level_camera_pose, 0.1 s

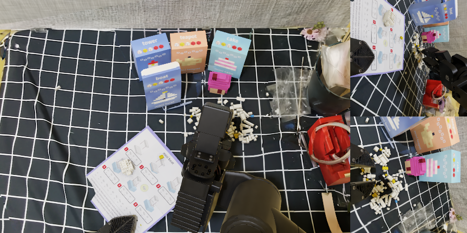R 84 785 266, 19 74 65, 96 0 -28, 26. L -91 820 99, 69 33 65, 69 0 -73, 0. Camera 836, 0 93 37, 100 0 0
R521696316519574565596500472026 L477705275569533565569500427000

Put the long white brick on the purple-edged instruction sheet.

R526696323520574565596500471026
